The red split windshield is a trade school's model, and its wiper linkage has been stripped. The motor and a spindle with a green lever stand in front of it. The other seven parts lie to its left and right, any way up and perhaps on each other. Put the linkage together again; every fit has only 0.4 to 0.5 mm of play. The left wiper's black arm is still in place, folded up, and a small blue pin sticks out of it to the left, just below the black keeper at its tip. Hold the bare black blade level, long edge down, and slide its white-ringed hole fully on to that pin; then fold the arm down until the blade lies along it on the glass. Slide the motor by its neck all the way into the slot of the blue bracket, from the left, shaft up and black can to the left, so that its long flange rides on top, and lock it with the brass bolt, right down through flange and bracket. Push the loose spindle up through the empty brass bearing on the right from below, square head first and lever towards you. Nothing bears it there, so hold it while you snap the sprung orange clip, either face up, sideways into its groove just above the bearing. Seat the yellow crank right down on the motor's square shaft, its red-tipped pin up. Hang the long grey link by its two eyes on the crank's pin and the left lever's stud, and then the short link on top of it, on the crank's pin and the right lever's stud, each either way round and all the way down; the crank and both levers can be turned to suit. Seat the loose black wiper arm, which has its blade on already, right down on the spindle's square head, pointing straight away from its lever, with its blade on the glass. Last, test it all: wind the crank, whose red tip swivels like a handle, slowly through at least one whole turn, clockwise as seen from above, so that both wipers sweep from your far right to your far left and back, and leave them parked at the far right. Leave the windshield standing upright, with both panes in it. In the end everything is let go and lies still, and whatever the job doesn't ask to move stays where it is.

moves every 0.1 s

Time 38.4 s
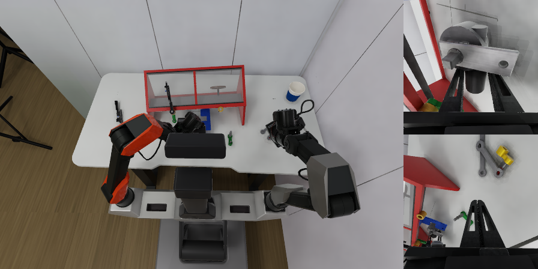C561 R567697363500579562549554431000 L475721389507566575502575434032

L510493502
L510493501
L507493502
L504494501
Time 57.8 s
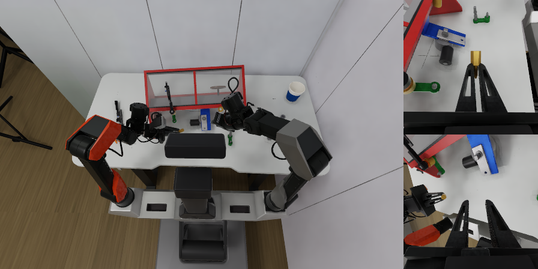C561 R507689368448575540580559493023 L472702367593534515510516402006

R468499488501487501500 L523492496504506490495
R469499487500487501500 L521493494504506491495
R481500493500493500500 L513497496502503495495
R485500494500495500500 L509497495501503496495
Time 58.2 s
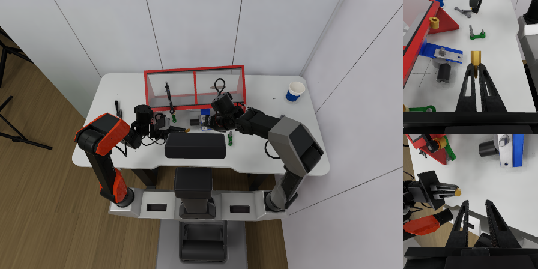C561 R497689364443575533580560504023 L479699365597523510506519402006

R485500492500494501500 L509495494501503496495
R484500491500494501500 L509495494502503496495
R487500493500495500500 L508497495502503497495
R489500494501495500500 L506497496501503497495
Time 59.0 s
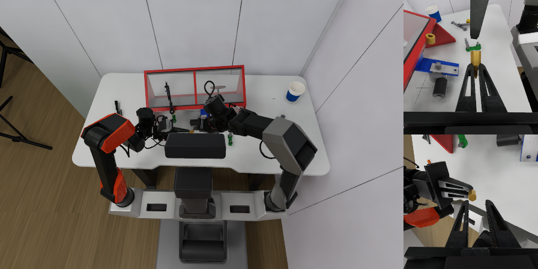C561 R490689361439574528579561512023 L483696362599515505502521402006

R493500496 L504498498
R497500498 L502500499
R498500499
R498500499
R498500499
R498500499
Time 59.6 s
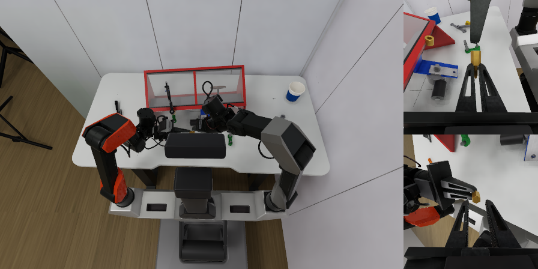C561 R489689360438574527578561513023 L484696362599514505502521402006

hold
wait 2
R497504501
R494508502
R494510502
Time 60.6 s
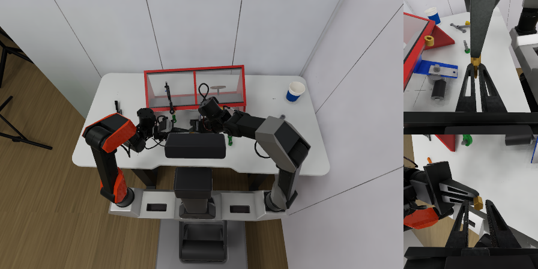C561 R485692361438573527578561515023 L484696362599514504501521402006

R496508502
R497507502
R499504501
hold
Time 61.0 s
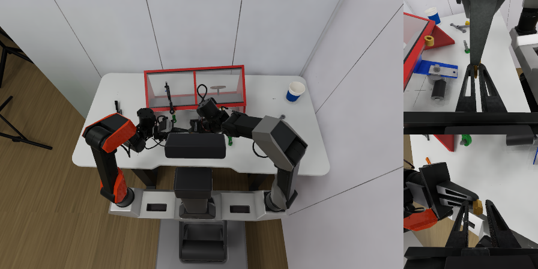C561 R484694361438574527578560515023 L484696362599514504501521402006

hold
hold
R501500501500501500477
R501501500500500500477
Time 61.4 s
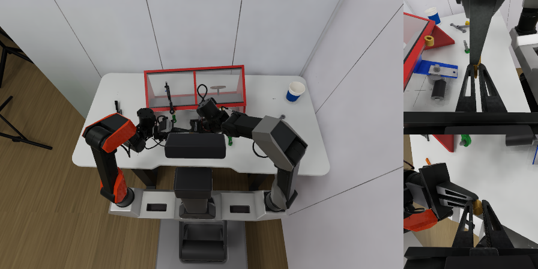C561 R484694362438574527578560515013 L484696362599514504501521402006

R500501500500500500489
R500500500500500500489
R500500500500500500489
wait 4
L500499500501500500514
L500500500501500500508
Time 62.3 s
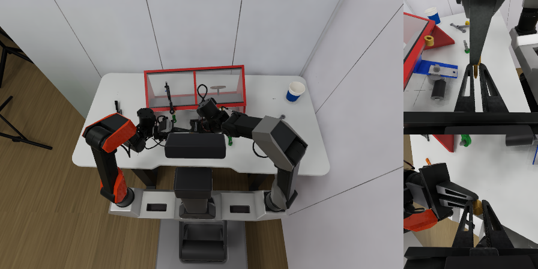C561 R484694362438574527578561515013 L484696362599514504501521402008

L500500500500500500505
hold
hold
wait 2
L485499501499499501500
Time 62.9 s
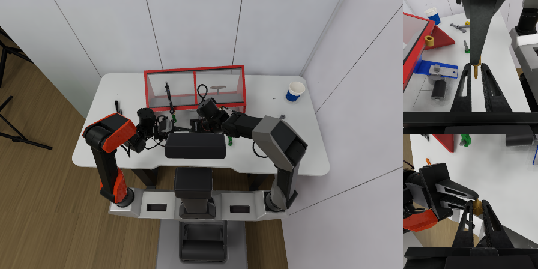C561 R484694362438574527578561515013 L484696361599514504501521402013

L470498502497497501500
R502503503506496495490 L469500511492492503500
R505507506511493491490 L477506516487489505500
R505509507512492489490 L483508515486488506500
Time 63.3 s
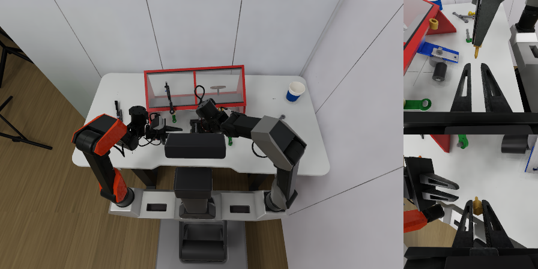C561 R486696363443576531582552525013 L474698364597520510508508401013

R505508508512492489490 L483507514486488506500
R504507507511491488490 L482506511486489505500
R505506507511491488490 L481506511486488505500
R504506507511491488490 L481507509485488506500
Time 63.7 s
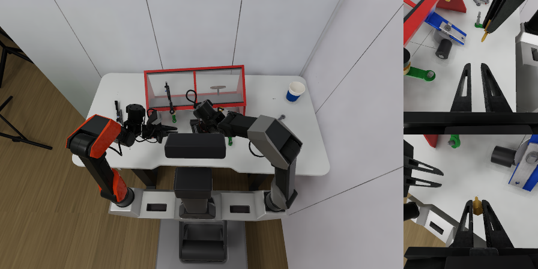C561 R488700366452580536585531543013 L468702368593532519524488404013

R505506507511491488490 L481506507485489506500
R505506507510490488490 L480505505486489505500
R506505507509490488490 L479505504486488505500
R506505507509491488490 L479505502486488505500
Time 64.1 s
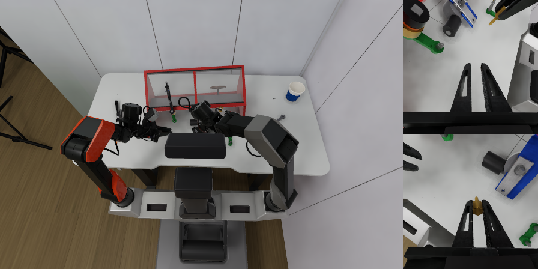C561 R491703369461582542581509558013 L461705369586545524539471412013

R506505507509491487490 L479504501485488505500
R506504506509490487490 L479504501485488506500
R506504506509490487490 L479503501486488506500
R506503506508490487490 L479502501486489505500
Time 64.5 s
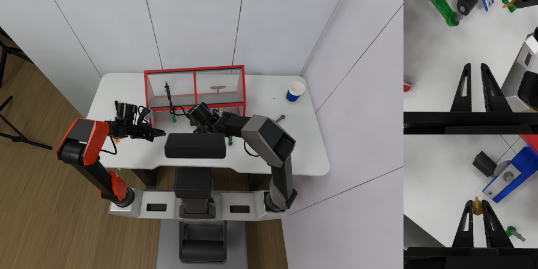C561 R494705371471583547571486569013 L453707368578557525554458427013

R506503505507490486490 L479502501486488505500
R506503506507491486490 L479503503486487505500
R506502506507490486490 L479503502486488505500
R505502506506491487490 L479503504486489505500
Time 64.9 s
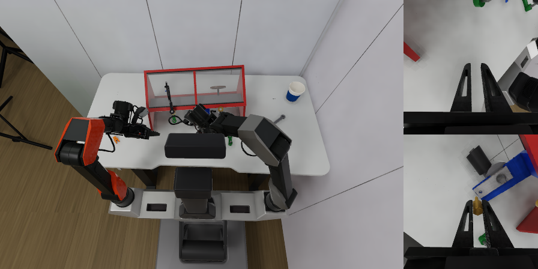C561 R498706373481584551556466576013 L446709368569568524568450446013

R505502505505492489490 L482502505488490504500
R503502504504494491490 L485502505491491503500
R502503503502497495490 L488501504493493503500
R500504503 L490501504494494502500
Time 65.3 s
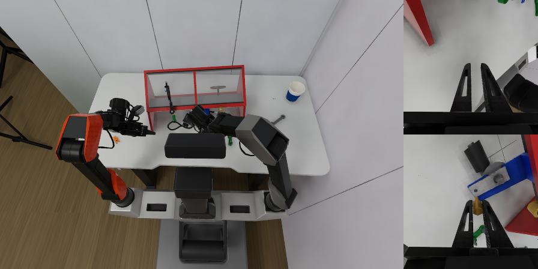C561 R499707375486583553546458578013 L441710369564574522575448458013

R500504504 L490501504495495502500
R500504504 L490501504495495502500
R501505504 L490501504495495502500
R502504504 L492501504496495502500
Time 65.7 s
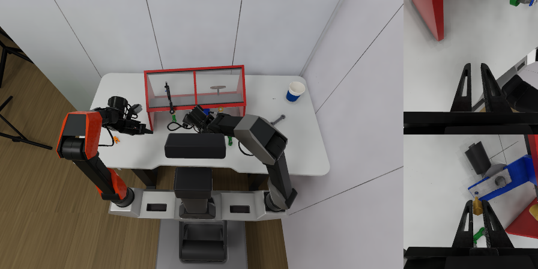C561 R499709375486583554545457578013 L438710370560577520579448467013

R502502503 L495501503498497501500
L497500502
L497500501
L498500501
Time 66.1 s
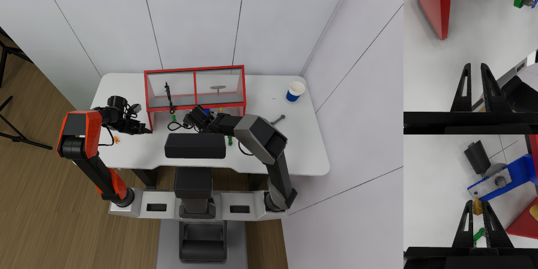C561 R499709376486583554546457578013 L437710370559578520579448469013

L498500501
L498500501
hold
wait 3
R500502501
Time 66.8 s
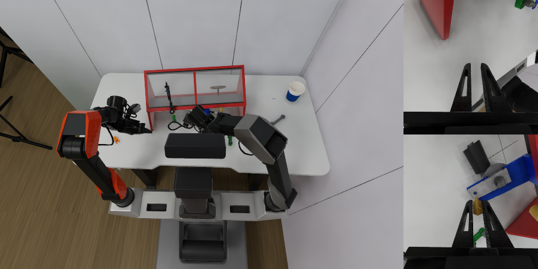C561 R499709376486583554546457578013 L437710370559578521580448470013

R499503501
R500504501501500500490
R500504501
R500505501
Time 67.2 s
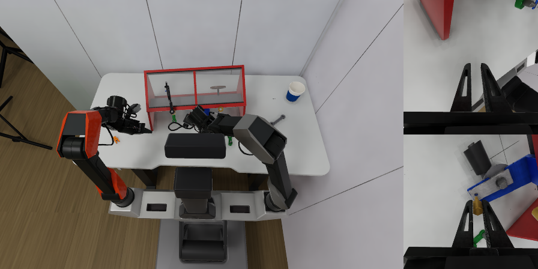C561 R499711376486583554546457578013 L437710371559578521580448470013

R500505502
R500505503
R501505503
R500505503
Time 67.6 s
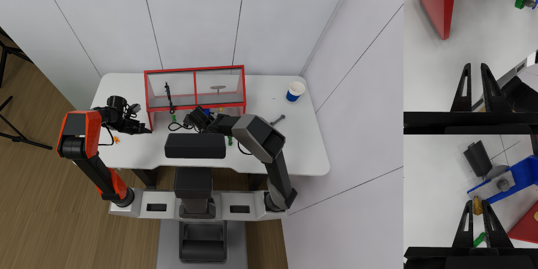C561 R499712378486583554546457578013 L437710371559578521580448470013

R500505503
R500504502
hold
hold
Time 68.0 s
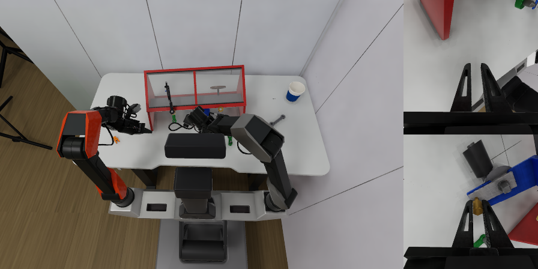C561 R499714378486583554546457578013 L437710371559578521580448470013

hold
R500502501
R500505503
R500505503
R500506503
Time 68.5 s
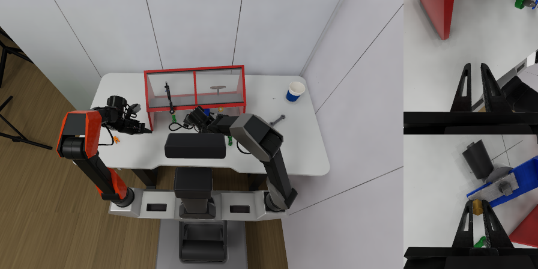C561 R498715379486583555546456578013 L437710371559578521580448470013

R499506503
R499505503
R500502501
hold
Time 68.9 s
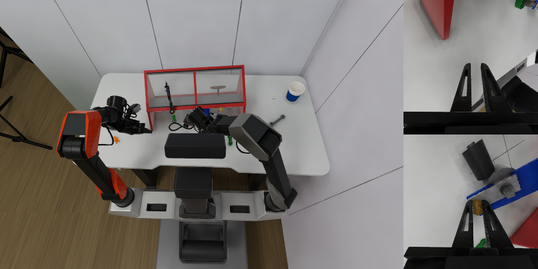C561 R498716380486583555546456578013 L437710371559578521580448470013

hold
hold
R500501501500499500514 L491502505495495502512
R500500500500499500508 L481505510490489505512
R504489491500501501505 L476506514488487506507
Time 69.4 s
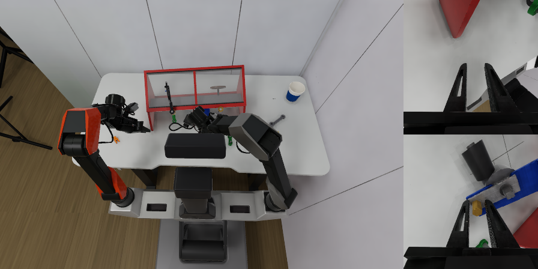C561 R499716380486583554545457578021 L432711373553582519584450481024

R507478481500503502500 L477505512488488505500
R506478484 L484503508493492503500
R509487485500505505500 L483504507492491504500
R518498484498511508500 L478505507489488505500
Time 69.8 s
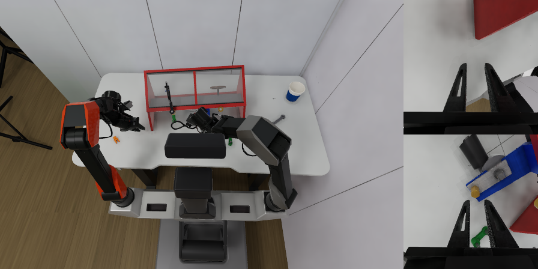C561 R502711374486582555554460574020 L425713376546588514589454500025

R525503481498514509500 L474505509488487506500
R525501482498514510500 L472506507488487506500
R526503481498513509500 L472505505488487505500
R526504481498513509500 L472505504487487505500
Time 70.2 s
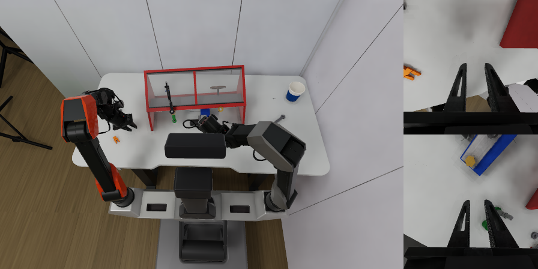C561 R512712367486582555573471562020 L414715378536593506590464523025

R527505480498514509500 L472504502487487506500
R527506480498514509500 L472504501488488506500
R528507480498513509500 L471503499488488506500
R527507480498513509500 L472503499488488505500
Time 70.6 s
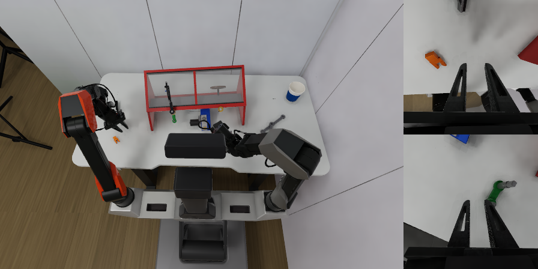C561 R521715359486582556587484546020 L403716378527596494587478543025

R518504487499508505500 L482502500492492503500
R513504493500507505500 L484502498493493503500
R511504497500509507500 L483502496492493504500
R514506496499509505500 L481501496492492504500
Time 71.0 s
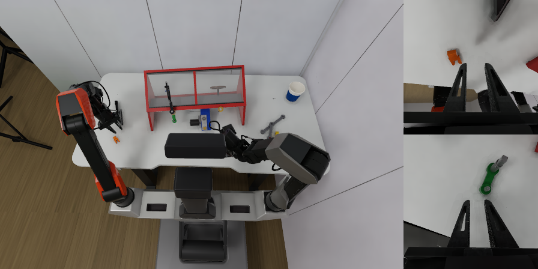C561 R527717356486581557593492535020 L396717377523596486583488554025

R508502498500505503500 L489502499495495502500
R503502503500503502500 L492501498496497501500
R502502507500504503500 L492500497496497502500
R502503507500505503500 L490500497496496502500
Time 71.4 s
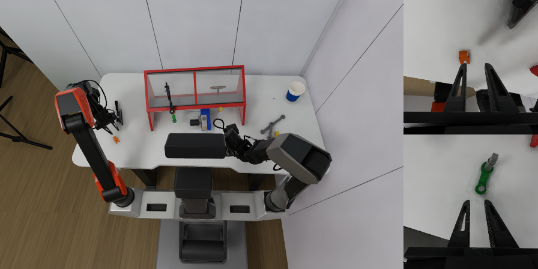C561 R528717357486580558595495530020 L393717376522596482581493558025

R502504505500504502500 L491501498496496501500
R502504505500504502500 L492501498496496501500
R502504505500504503500 L493501498496497502500
R502504506500504503500 L493500498496497502500
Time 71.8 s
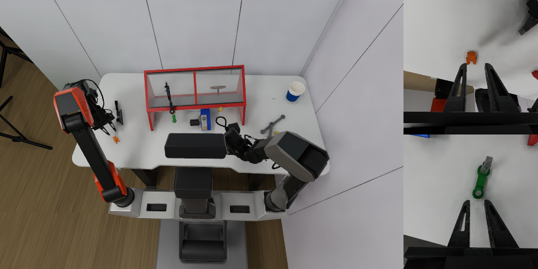C561 R529719359486579559597499524020 L389717375520595477578498563025

R502502503 L495500499498498501500
L497501500
hold
hold
hold
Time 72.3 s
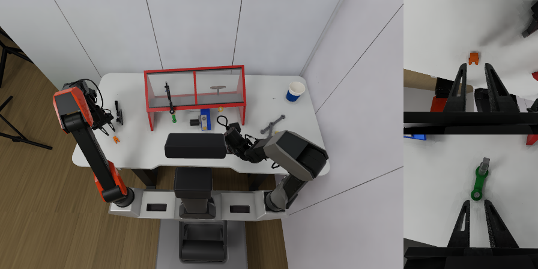C561 R529719360486579559597500522020 L389717375520595477577499564025

R499505503500500500511 L502505498
R498508506500500499511 L503510497
R499510507500500499507 L504511496
R499508506 L503509497500501500500
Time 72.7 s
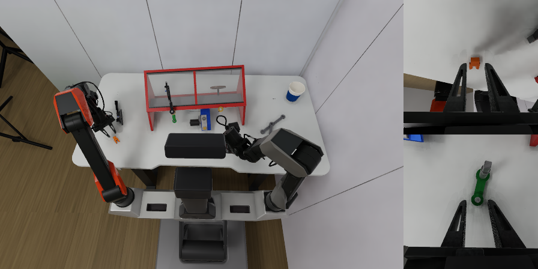C561 R529722362486579559598500522031 L389721374520595476577499564025

R499505504 L503505498
R499505503 L503505498
R499505504 L503506499
R499507504 L504507498
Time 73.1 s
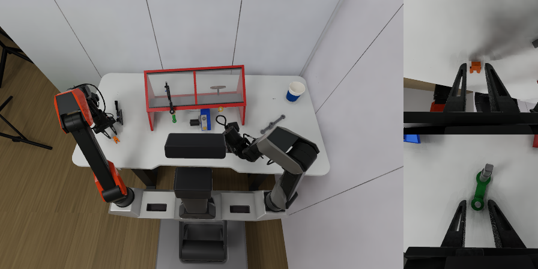C561 R528724363486579560598500522031 L389723373520595477577499564025

R499505503 L504505499
R500503502 L503502499
L502500500
L502500500
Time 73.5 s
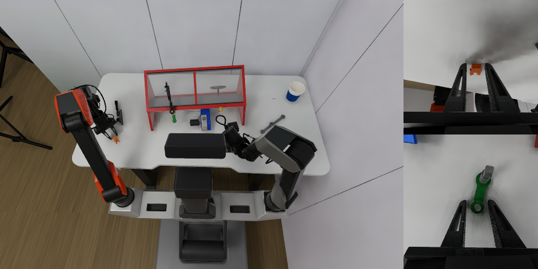C561 R528725364487579559598500522031 L389724373520595476577499564025

L502500500
L502500500
L502500501
R500500500500499500469 L501500501501500500475
R500500500500499500469 L501500500501500500475
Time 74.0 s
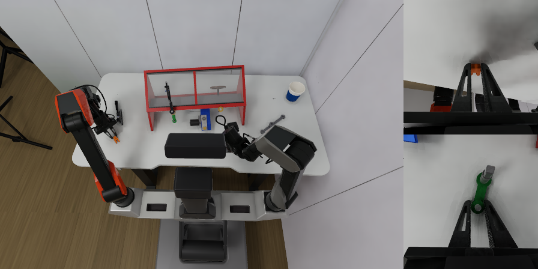C561 R528725364486579559597500523019 L390724373520595477577499563013

R500500500500500500483 L500500499500500500488
R500500500500500500483 L500500500500500500488
R500500500500500500483 L500500500500500500488
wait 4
R497487499500498500490 L502488501
R495473498500496501490 L503475502501499501490
